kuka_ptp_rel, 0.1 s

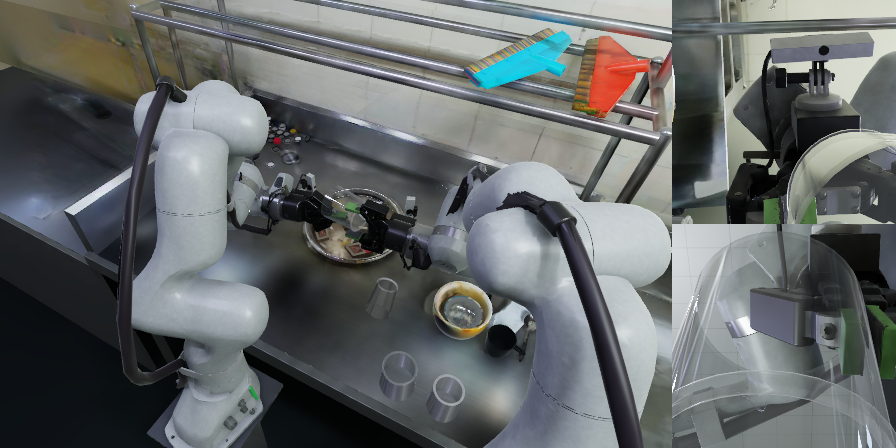R joints 34 21 -1 -126 116 107 -61, 424 222 263, -4 100 -1, 3 -1 -100, 87. L joints 20 25 9 -131 -75 75 68, 462 254 226, 16 -99 6, -1 6 100, 7. Camera -274 -129 984, 64 35 -69, 48 -88 0

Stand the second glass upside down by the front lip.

R: PTP_REL {A1 -0.04, A2 0.23, A3 -0.21, A4 0.39, A5 -0.13, A6 -0.11, A7 0.23}
R: GRIP(87.6)
L: GRIP(0.2)
